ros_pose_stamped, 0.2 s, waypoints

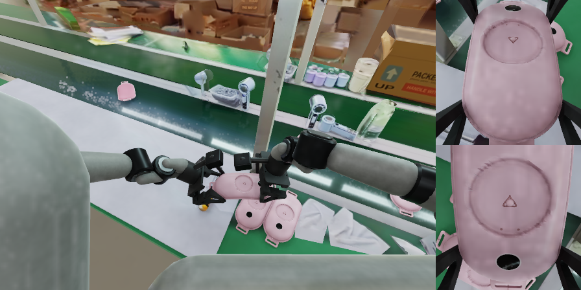R 412 -60 107, 0 25 -97, 100 -1 0, 88. L 415 54 98, -2 -80 -60, -100 2 0, 86. Base. Camera 65 61 630, 70 1 -71, 0 -100 0
right_pose: {position: {x: 0.4122, y: -0.0595, z: 0.1068}, orientation: {x: -0.705, y: -0.699, z: -0.090, w: 0.087}}
right_gripper: {position: 0.0879}
left_pose: {position: {x: 0.4154, y: 0.0539, z: 0.0977}, orientation: {x: 0.625, y: -0.640, z: 0.313, w: 0.319}}
left_gripper: {position: 0.0856}
base: {forward: 0.0000, left: 0.0000, turn_left: 0.000}

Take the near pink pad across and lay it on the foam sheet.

right_pose: {position: {x: 0.4119, y: -0.0586, z: 0.1078}, orientation: {x: -0.703, y: -0.700, z: -0.091, w: 0.088}}
right_gripper: {position: 0.0900}
left_pose: {position: {x: 0.4154, y: 0.0526, z: 0.0985}, orientation: {x: 0.624, y: -0.640, z: 0.313, w: 0.321}}
left_gripper: {position: 0.0651}
